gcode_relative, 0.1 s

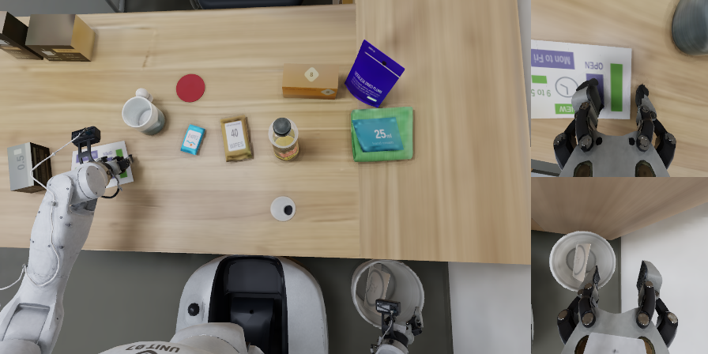R 39 -549 -224, 59 -46 -66, 0 -82 57, 69. L 486 341 16, 42 13 -90, 28 -96 -1, 60. Camera 305 -200 936, 14 10 -98, 1 -99 -10

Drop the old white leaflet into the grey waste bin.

T1 G91 G1 X0.0 Y0.0 Z0.0 A0.0 B0.0 C0.0 S69.8
T2 G91 G1 X0.0 Y0.0 Z-1.7 A0.0 B0.0 C0.0 S60.1
